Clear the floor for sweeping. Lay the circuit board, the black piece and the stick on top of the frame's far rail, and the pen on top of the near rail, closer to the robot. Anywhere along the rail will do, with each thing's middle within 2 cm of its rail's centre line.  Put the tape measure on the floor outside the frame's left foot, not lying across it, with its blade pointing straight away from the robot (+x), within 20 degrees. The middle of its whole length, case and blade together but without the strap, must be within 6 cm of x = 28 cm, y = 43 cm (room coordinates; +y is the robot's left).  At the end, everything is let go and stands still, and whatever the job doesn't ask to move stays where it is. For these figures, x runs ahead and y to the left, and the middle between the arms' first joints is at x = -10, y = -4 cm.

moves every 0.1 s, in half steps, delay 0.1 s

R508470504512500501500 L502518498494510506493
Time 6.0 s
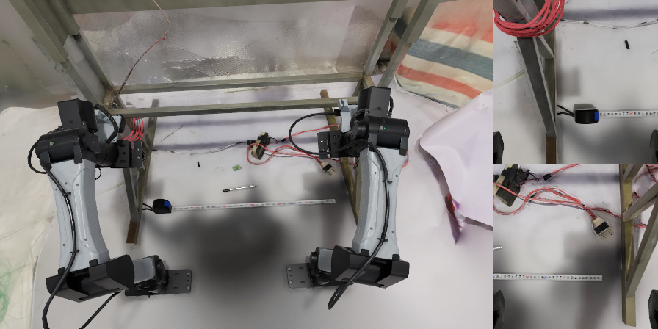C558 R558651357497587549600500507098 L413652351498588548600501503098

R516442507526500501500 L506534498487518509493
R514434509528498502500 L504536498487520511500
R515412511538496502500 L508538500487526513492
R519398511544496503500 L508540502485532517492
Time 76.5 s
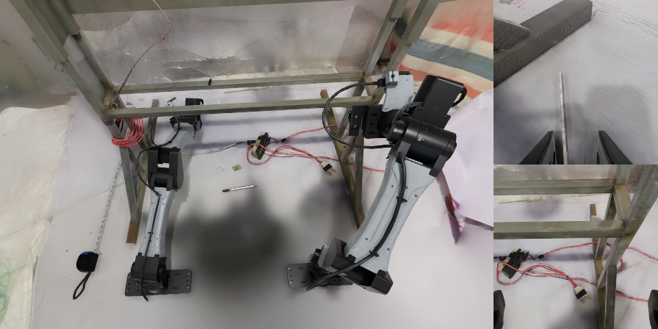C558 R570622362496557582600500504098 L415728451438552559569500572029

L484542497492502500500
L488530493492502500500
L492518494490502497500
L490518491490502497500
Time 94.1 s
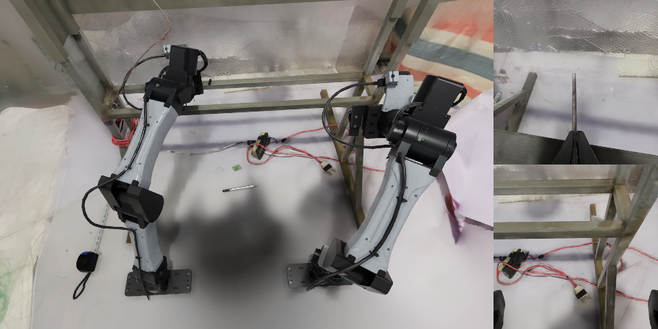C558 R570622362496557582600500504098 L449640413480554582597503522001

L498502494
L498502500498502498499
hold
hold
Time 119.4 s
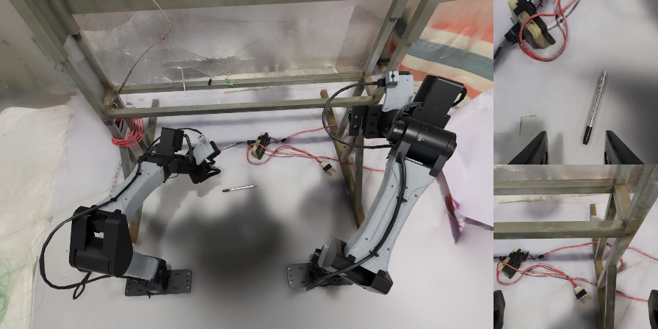C558 R570622362496557582600500504098 L470692366566567532547496412038

L492584469500526494500
L494590464498526494500
L496584464502526494500
L500576464502524494500
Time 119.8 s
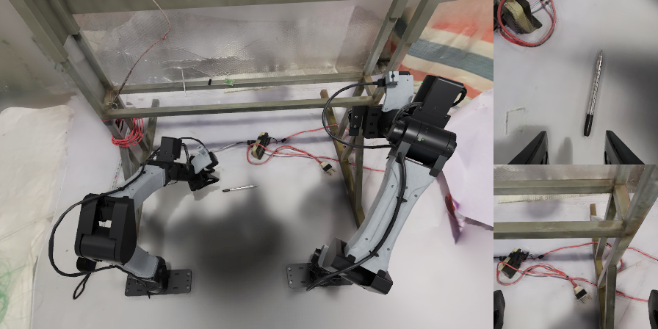C558 R570622362496557582600500504098 L468705364570566526538496408038

L502558468500520494500
L510546473500516494500
L517536477502514494500
L519534475498512494500
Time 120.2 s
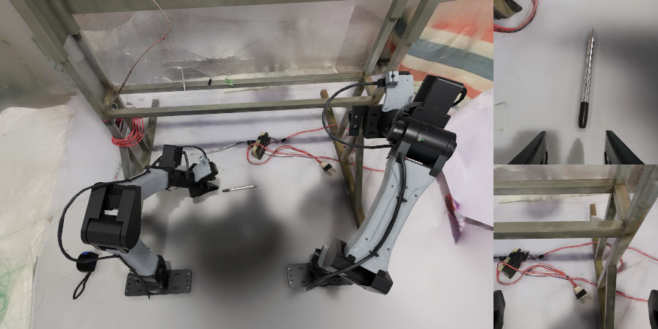C558 R570622362496557582600500504098 L468714362573565522531498405038

L520532473496510496500
L519528475496508496500
L522526473496508496500
L522524471494510496500
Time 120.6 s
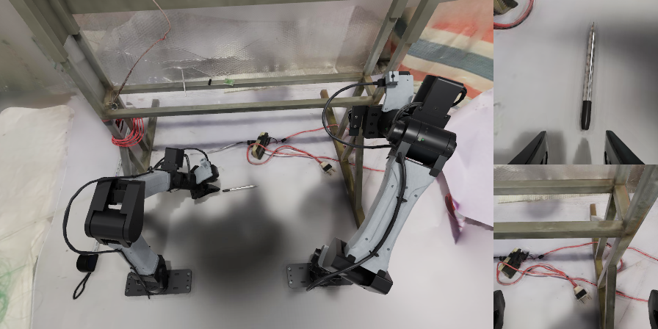C558 R570622362496557582600500504098 L469718363574564522529499404038

L515514475496508496500
L511502483500504496500
L511498483502504496500
L509500480498504496500
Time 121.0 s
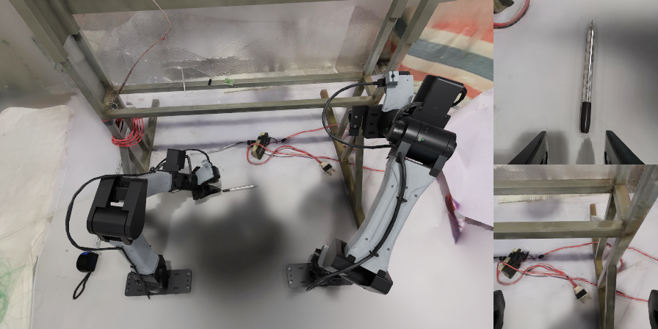C558 R570622362496557582600500504098 L470719363574564522528500404038

L509500478498504496500
L509500480498504496500
L509500478498504496500
L509500478498504496500
L509500478498504496500
L511498481498504496500
L511498481496504496500
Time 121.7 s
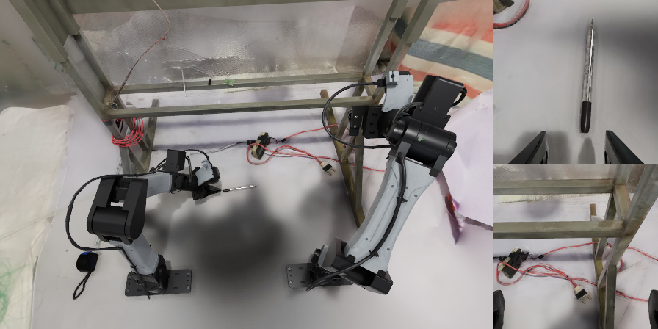C558 R570622362496557582600500504098 L469719363574564522528500404038

L509498480498504496500
L509498480498504496500
L511498481498504496500
L511498481498504496500
L537508480494504498500
L565520482492504500500
L585524493492504500500
L580526505490502499500
L555514511492498500500
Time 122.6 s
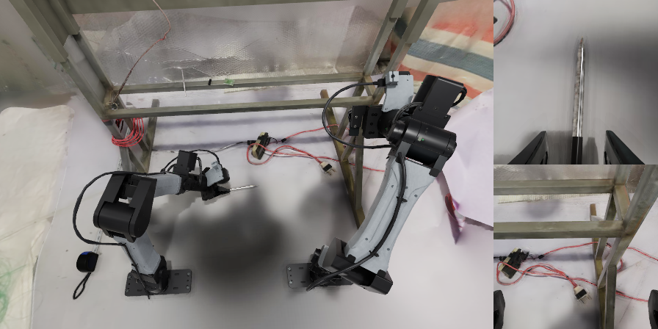C558 R570622362496557582600500504098 L479722362575563519524501403038

L549512517
L545516513498498498500
L538520504
L526524497
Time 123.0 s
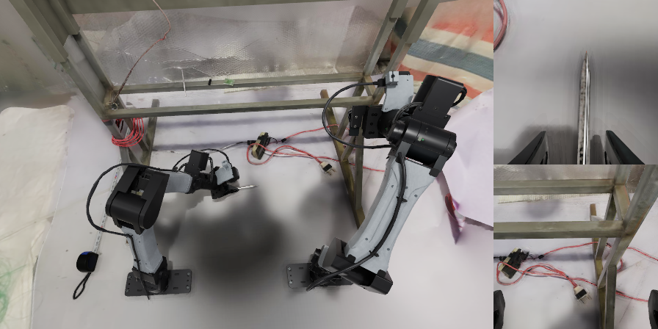C558 R570622362496557582600500504098 L486725365575563519524501403038

L518522499498500500500
L516522497
L514514495
L513516491
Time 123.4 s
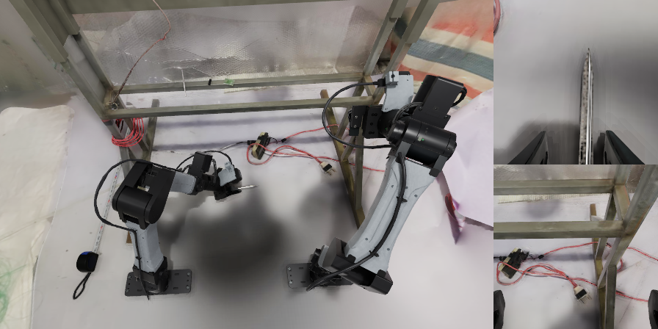C558 R570622362496557582600500504098 L488728366576563519524501403038

L509522488
L507526488494502502500
L503518486494502504500
L501512486494502504500
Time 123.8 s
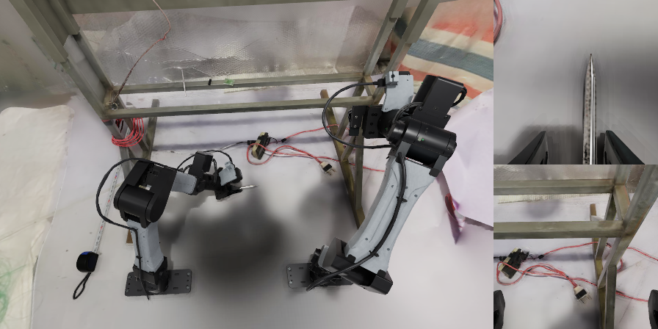C558 R570622362496557582600500504098 L489728367577561520524501403038

L499512486494502504500
L499512486496502504500
L501512486
L501512484
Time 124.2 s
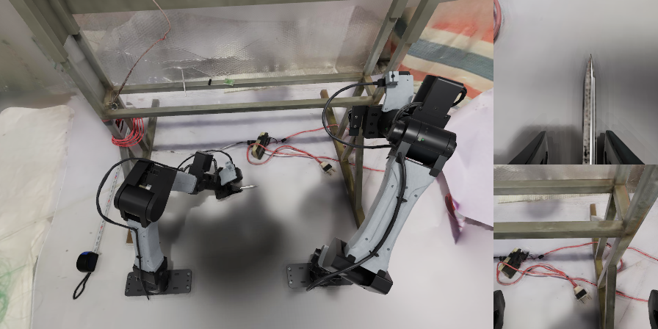C558 R570622362496557582600500504098 L489728367577561519523501403038

L501512484
L501512484
L501512484
L501512484
L499512486
L499512486
L499510488
L499510488
L499510488
L499510490
L499510490
L499510490
L499510490
L499510490
L499510490
L499510490
L499508490
L499508490
L499508490
L500504496498500502462
L500500500500500500462
L498500504500498500486
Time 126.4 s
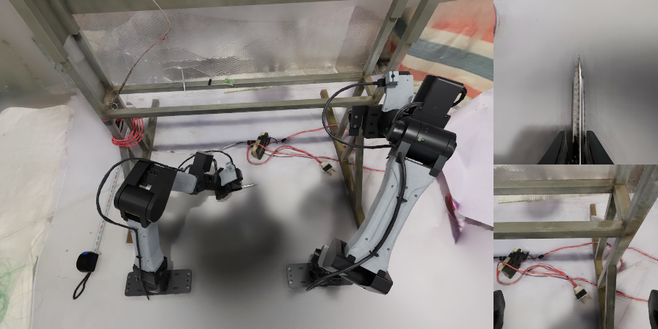C558 R570622362496557582600500504098 L489728366577561518522501402010

L498500504500498500494
L498496504500498500494
L498490504500498500494
L498490504
L498490504
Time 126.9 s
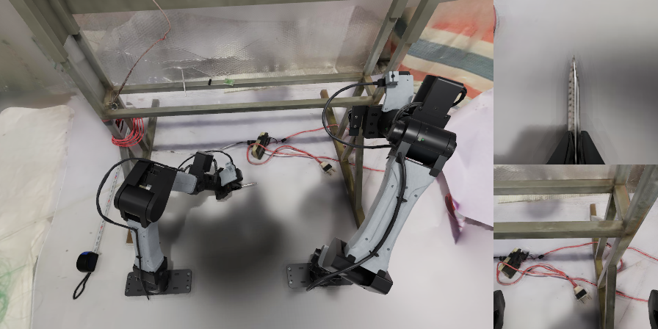C558 R570622362496557582600500504098 L489728366577561518522501402007

L498490506
L498490506
L500490508
L500490508
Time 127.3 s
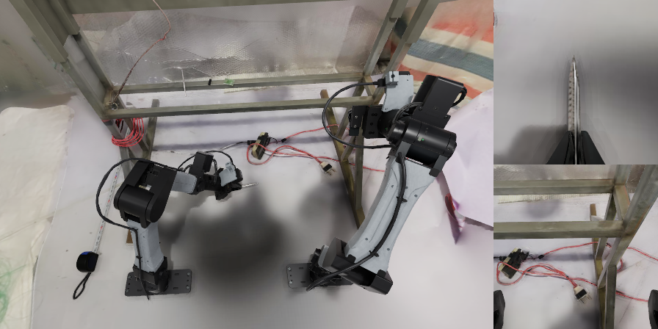C558 R570622362496557582600500504098 L489728366577561517522500402007

L500490508
L500490508
L500490508
L500490508
L500490508
L500490508
L500490508
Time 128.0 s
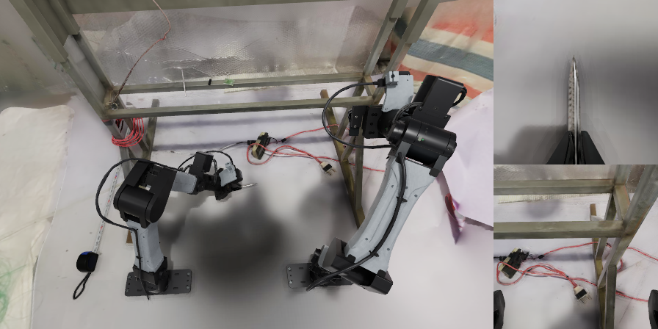C558 R570622362496557582600500504098 L489728365577561517522500402007

L500492508
L500494508
L495444512506500496494
L491394516510502493494
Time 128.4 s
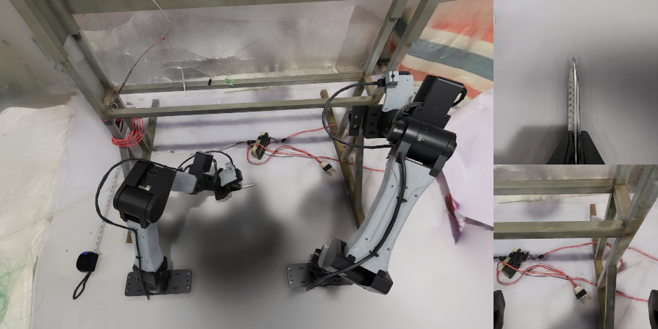C558 R570622362496557582600500504098 L489728365577562516522499402007

L487348523514496493494
L496364540523496487494
L493352544523492489494
L506354528510486493494
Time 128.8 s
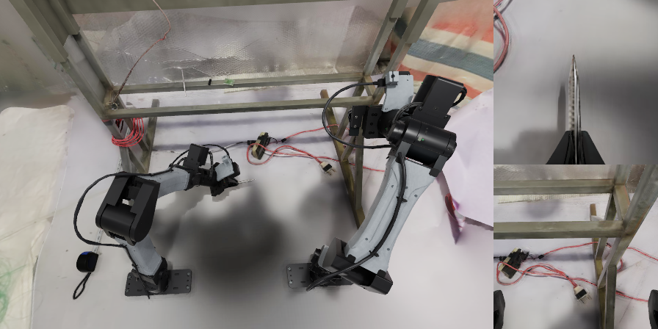C558 R570622362496557582600500504098 L486714363575564517524498403007

L521330525510480495494
L526356534517482491494
L529358526513478491494
L523362517502472494494
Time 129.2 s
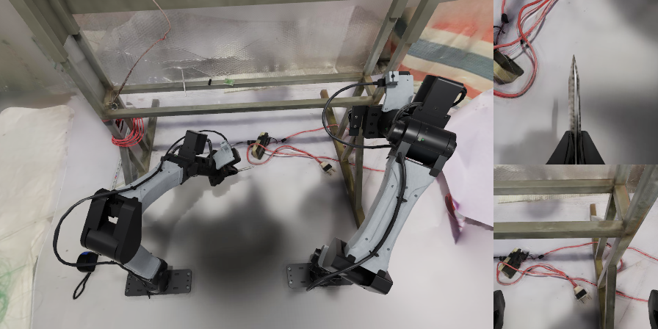C558 R570622362496557582600500504098 L487696365572565525532500405007

L525336515504468492494
L523356521513474489494
L519356517511472489494
L514358505504468492494
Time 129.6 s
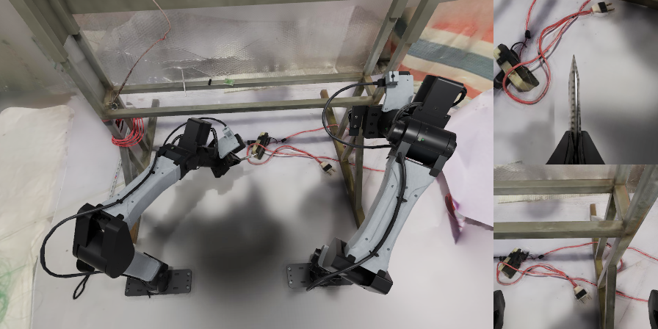C558 R570622362496557582600500504098 L489679365567567533544500410007

L518334503507464490494
L514358509513472487494
L512362509511468487494
L510372503505464490494
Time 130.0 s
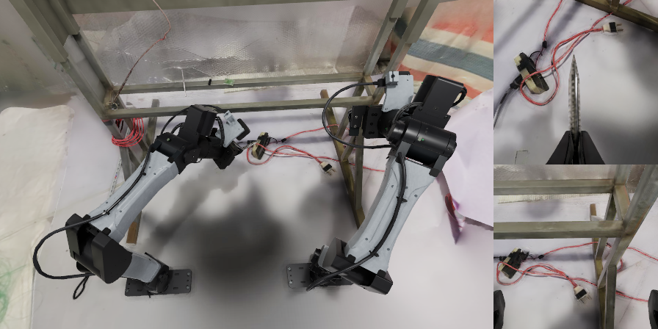C558 R570622362496557582600500504098 L491662363560568542557500418007

L515356511507456490494
L517356525509450488494
L509384549507444488494
L504402566507440488494
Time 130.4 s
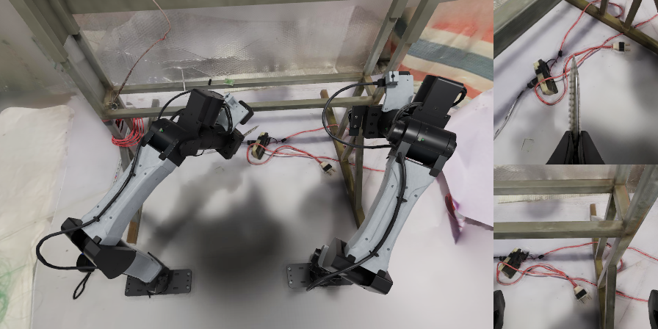C558 R570622362496557582600500504098 L493642362551568552571501430007

L498430578507444490494
L498450576509450490494
L496462566509460490494
L499468552509468490494
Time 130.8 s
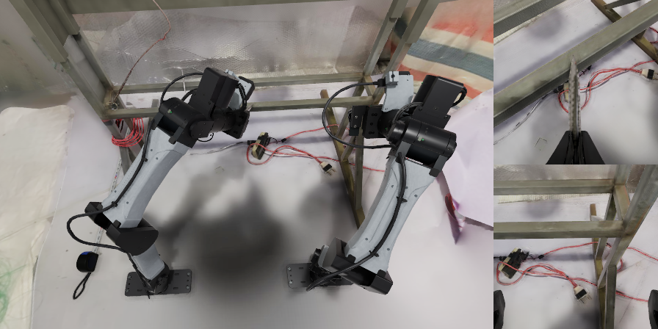C558 R570622362496557582600500504098 L493634372535568565587502451007

L500468542509476490494
L502472536509480490494
L504476532509484490494
L504480530509486490494
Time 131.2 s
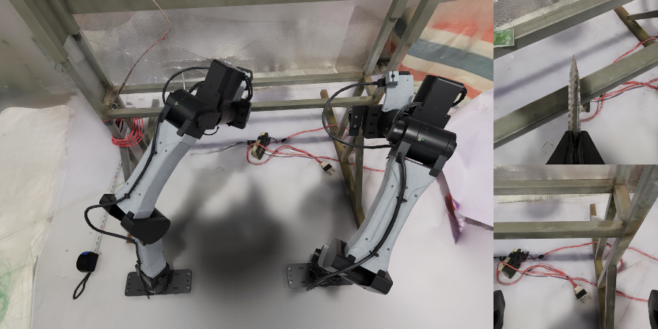C558 R570622362496557582600500504098 L492633377527566570592503462007

L504482528506488492494
L504480528506488492494
L505480526507488490494
L505482522507492490494
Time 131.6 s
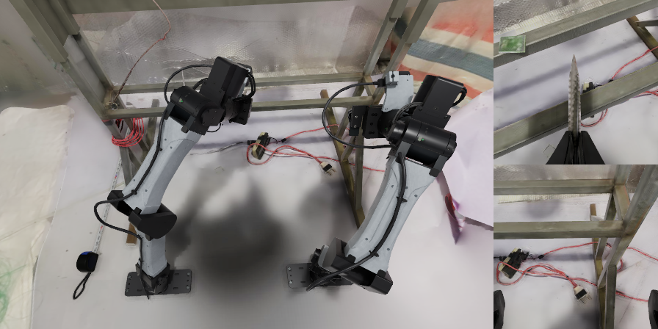C558 R570622362496557582600500504098 L492632380522566572595503467007

L505484514506496492494
L505482512506498492494
L505484510506498492494
L505484510504498492494
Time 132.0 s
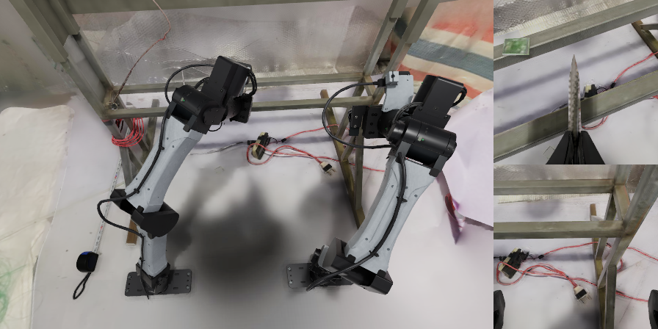C558 R570622362496557582600500504098 L492632381521565573595503470007

L507484510504498492494
L507484510504498492494
L507484512506500492494
L507486510504500492494
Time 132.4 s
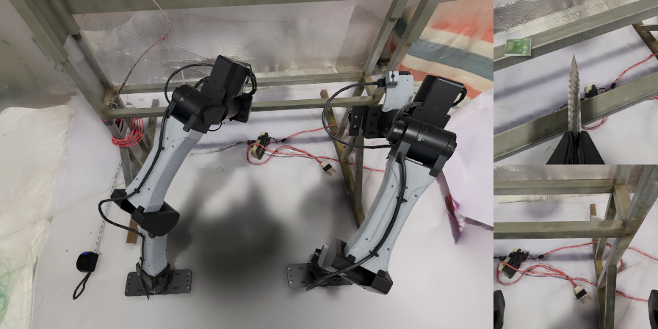C558 R570622362496557582600500504098 L491632381521565573595503470007

L507488510504500492494
L507488510504500492494
L507488510504500492494
L507488510504500492494
L507488510504500492494
L506492506
L506496502
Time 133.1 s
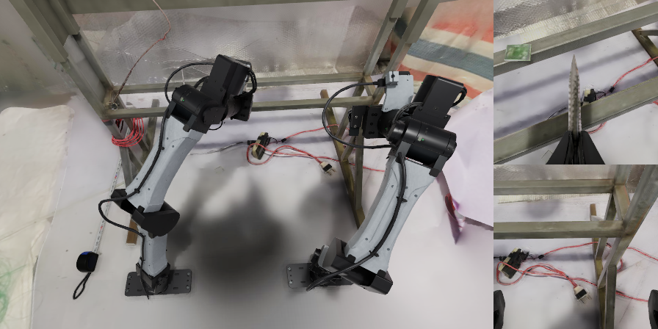C558 R570622362496557582600500504098 L492631382522564574595502470007

L506496502
L504498500
L504498500
hold
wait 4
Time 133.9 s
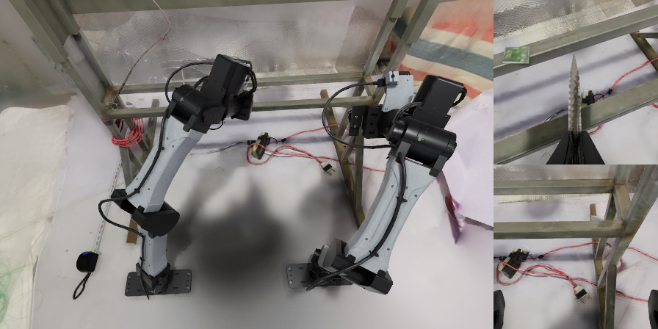C558 R570622362496557582600500504098 L492630382523563574595501470007

hold
hold
hold
hold
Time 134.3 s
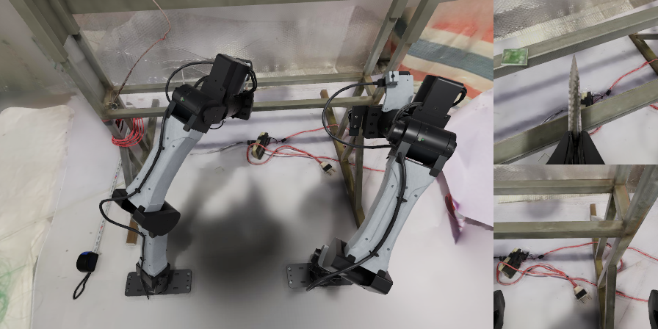C558 R570622362496557582600500504098 L493630382523563574595500470007

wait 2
L503518516498500502494
L504532530496502502494
L506540538496502504494
L502548538494502506494
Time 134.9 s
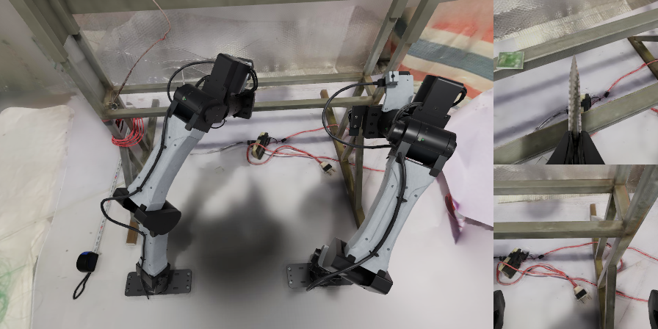C558 R570622362496557582600500504098 L494631384524562574595499469007

L502546532496502506494
L502538528
L497528520500502504494
L493518512
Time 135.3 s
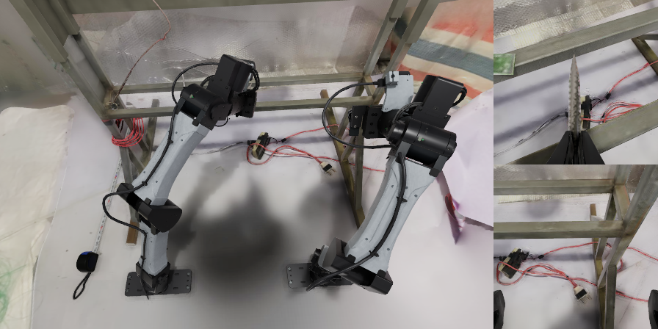C558 R570622362496557582600500504098 L495636389525563574595499469007

L488516501502500502494
L486504495
L482500491
L482500491
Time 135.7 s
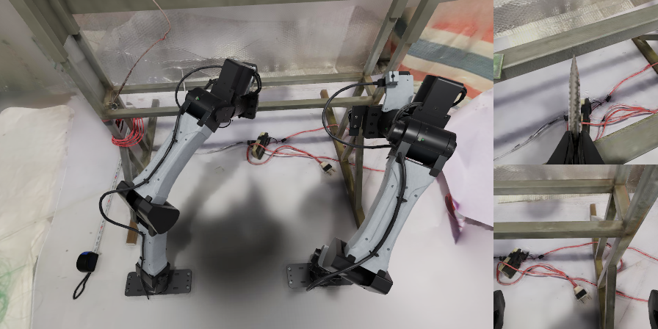C558 R570622362496557582600500504098 L497640391525563574595498469007

L484502491
L486506493500500504494
L490504493500498506494
L492502494498498506494
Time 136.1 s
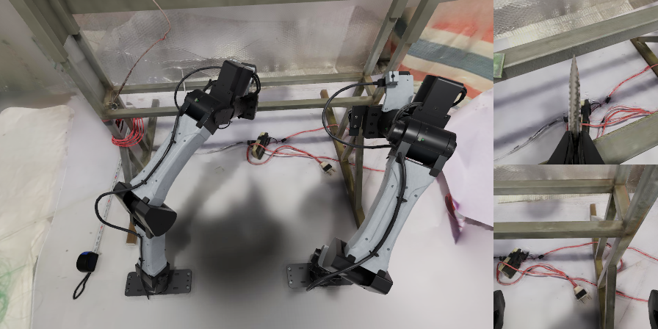C558 R570622362496557582600500504098 L496640391526562574595498469007

L492502496500498506494
L492500500
L494502504
L494502504
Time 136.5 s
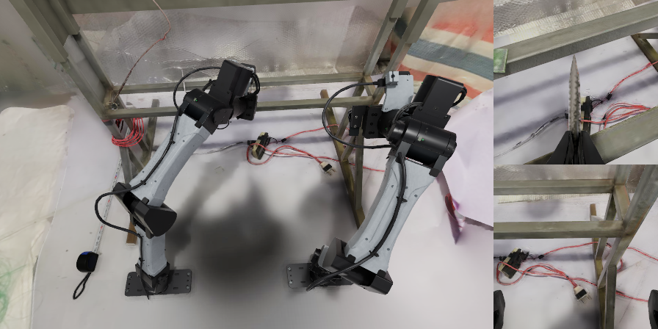C558 R570622362496557582600500504098 L496640390525563574595499469007

L494502504
L494502504
L494502504
L494502504
L496502502
L496502502
L496502502
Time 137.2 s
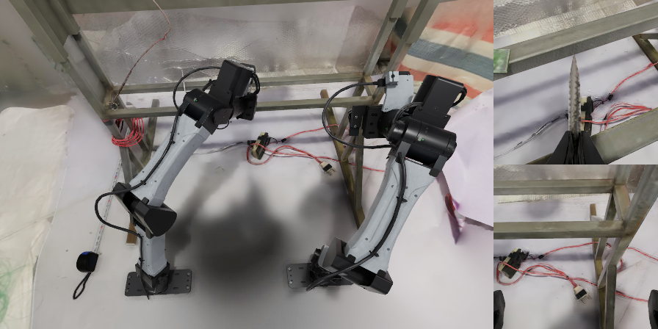C558 R570622362496557582600500504098 L495640390524563574595499470007

L496502502
L496502502
L496502502
L498502502
L498500502500500502528
L500500500500500500528
L500500500500500500518
hold
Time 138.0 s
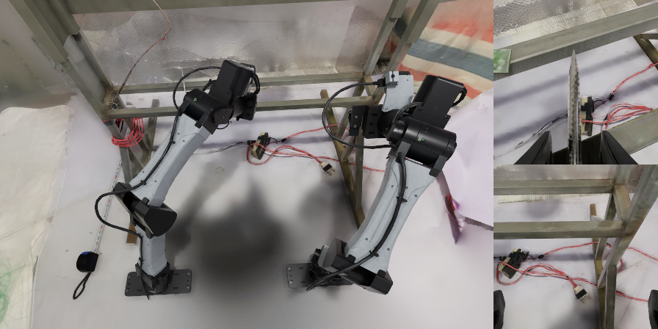C558 R570622362496557582600500504098 L495640390524563574595499470033

hold
hold
hold
hold
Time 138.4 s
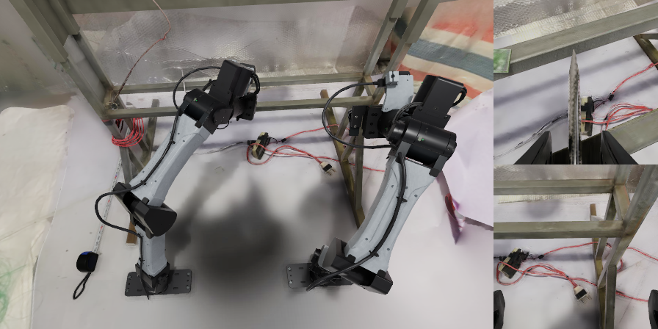C558 R570622362496557582600500504098 L495640390524563574595499470033

hold
L502486498498500498500
L504474494
L498448472
L487432449502498496500
L469434442504496494500
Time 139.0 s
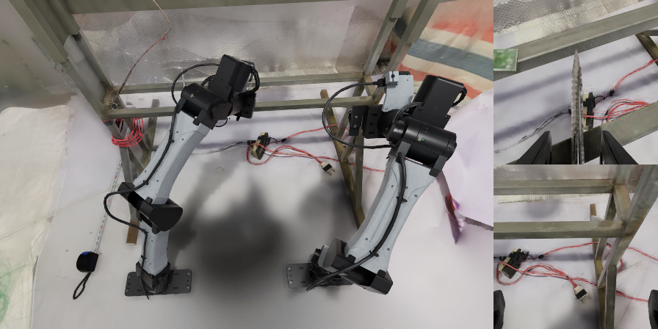C558 R570622362496557582600500504098 L494636387523565572595500470033

L453442449506494492500
L435458450502492496500
L446460459502494496500
L432466464504494494500
